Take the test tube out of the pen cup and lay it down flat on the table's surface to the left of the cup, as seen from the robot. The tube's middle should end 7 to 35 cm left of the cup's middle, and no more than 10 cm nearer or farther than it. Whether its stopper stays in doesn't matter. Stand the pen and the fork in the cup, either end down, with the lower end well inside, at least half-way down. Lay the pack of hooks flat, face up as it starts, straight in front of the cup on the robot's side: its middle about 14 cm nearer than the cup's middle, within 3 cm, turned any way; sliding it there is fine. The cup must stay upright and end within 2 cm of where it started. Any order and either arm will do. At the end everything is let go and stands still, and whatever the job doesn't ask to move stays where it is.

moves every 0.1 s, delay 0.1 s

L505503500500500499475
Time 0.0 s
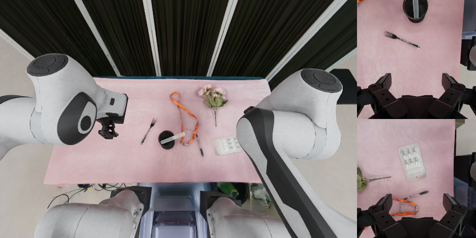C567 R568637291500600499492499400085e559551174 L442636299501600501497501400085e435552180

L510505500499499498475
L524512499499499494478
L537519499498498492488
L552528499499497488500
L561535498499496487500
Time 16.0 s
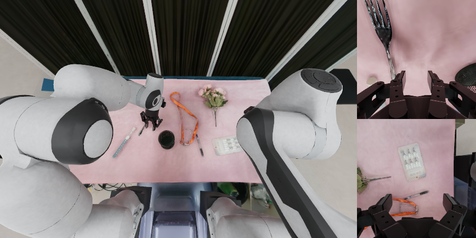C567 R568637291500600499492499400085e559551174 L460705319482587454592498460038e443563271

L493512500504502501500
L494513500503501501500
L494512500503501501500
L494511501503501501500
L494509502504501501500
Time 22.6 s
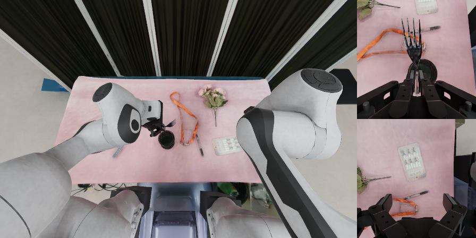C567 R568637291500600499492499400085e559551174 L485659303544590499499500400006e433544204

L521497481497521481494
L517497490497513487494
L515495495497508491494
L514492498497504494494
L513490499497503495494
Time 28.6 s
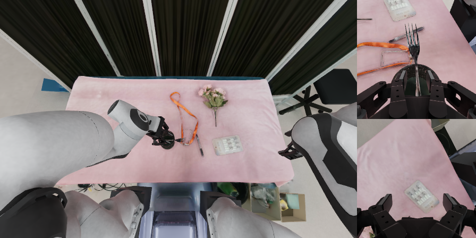C567 R612643282499600501445501417085e555548180 L491686298560579485476500403034e443545235

R538506500498513499500
R524504503498508499500 L498496500
R516502503499505499500 L496492501
R510501503499503498500 L491481502
R508500503 L487471503500500501500
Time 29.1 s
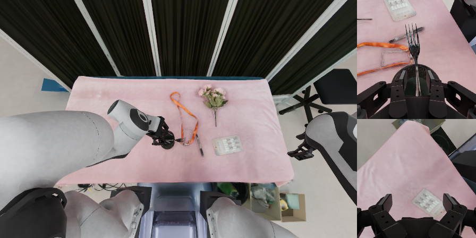C567 R622645281498600501435499424085e557546186 L491686298560579485476500403034e443545235

R508500502 L487456501501504504500
R508500502 L490444497501507507500
R507501502 L504437491503513512500
R505501501 L517435487506517517500
R503501501 L536444483510523522500
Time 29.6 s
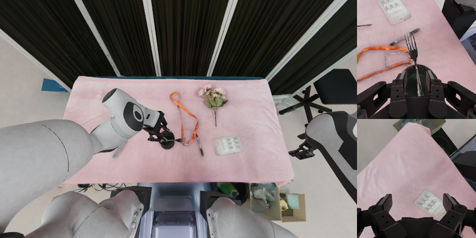C567 R624645281500600500434500425085e557546187 L489672299551584482465502406034e436543222

L548455481513526525500
L558476478516528526500
L563494478517529526500
L564515480518528525500
L564530486520527522500
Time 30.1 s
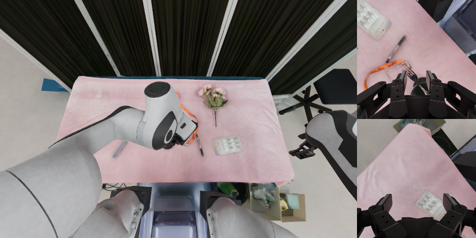C567 R624645282500600500434500425085e558545188 L508659289518598487432503427034e437543211

L562546491521525519500
L561556493520524516500
L556565495519523513500
L553570496518522510500
L546568498516518507500
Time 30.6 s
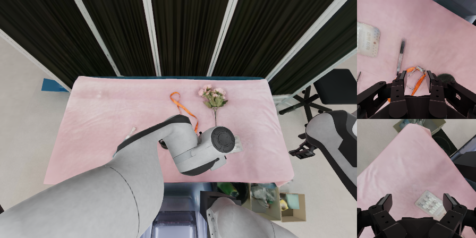C567 R624645282500600500434500425085e558545188 L526672283494599512411501454034e449544220

L540564499513515504500
L532550502509510502500
L526537505507507501500
L519521509505503499500
L515510510504500498500
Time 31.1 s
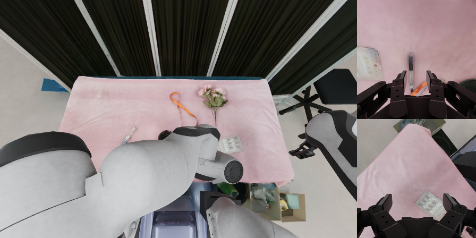C567 R624645282500600500434500425085e558545189 L537693280490595531403498477034e465550238

L511504510503498498500
L509501509502498498500
L508501508502498498500
L508502507502498498500
L507503505
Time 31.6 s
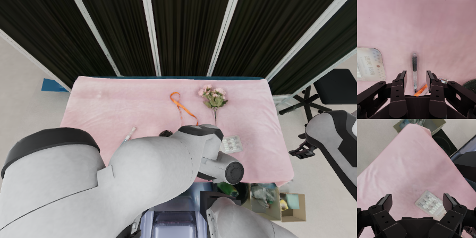C567 R624645282500600500434500425085e558545189 L538694281491594533403499477034e467552240

L505503503
L503503501
L501502500
hold
hold
